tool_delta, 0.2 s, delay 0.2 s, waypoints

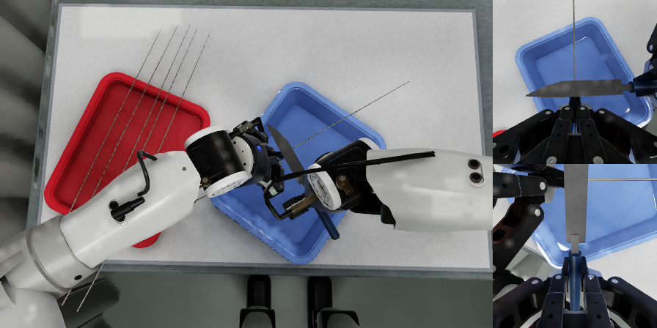R 106 653 42, -4 100 -7, 87 7 49, 15. L 47 670 113, 45 87 18, 45 -5 -89, 3. Camera 837, -1 99 15, 100 1 0

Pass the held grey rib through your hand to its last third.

R498501501500500500485 L505501501500500500498
